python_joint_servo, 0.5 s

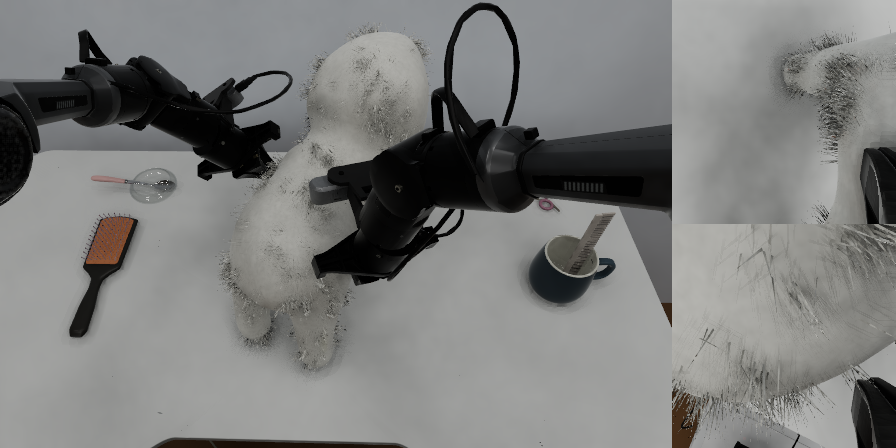R joints 42 112 -72 3 37 16, 313 -11 208, 18 24 -95, 40 -90 -16, 0. L joints -9 129 -94 -47 42 19, 504 118 191, 24 -57 -78, -1 -81 59, 0. Camera -2 4 708, 62 2 -79, 2 -100 -1
right.servo_j([0.741, 1.948, -1.258, 0.053, 0.651, 0.282])
right.gripper.move(0.000)
left.servo_j([-0.164, 2.246, -1.637, -0.829, 0.734, 0.329])
left.gripper.move(0.000)

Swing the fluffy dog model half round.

right.servo_j([0.931, 2.088, -1.481, -0.257, 0.782, 0.745])
left.servo_j([-0.232, 2.315, -1.854, -0.802, 0.849, 0.221])
